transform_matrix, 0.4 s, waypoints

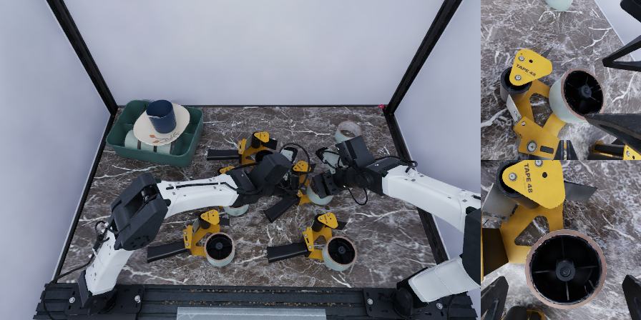R 332 -229 94, 43 25 -87, 45 -89 -3, 94. L 312 -133 107, 41 -67 -62, -50 -73 46, 3. Camera -121 12 860, 57 3 -82, 2 -100 -2
right matrix: 0.781 0.454 0.429 0.332 0.380 -0.890 0.251 -0.229 0.496 -0.033 -0.868 0.094; gripper: 0.094
left matrix: 0.760 -0.504 0.411 0.312 -0.124 -0.733 -0.669 -0.133 0.638 0.457 -0.619 0.107; gripper: 0.003

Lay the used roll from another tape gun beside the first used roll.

right matrix: 0.777 0.461 0.429 0.333 0.386 -0.887 0.254 -0.228 0.497 -0.032 -0.867 0.053; gripper: 0.095
left matrix: 0.760 -0.503 0.411 0.314 -0.123 -0.733 -0.669 -0.130 0.638 0.458 -0.619 0.095; gripper: 0.002
